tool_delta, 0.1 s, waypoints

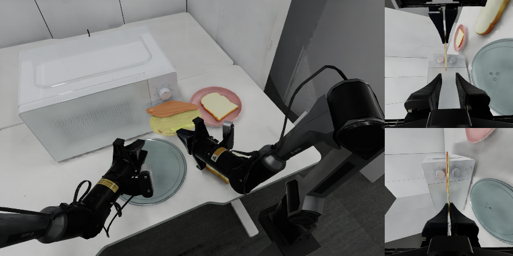R -26 536 421, -67 21 71, 7 97 -23, 3. L -134 537 371, 34 21 92, 5 97 -24, 30. Camera 727, 0 77 64, 100 0 0

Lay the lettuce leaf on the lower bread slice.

R482502510499495500497 L500500500500500500499
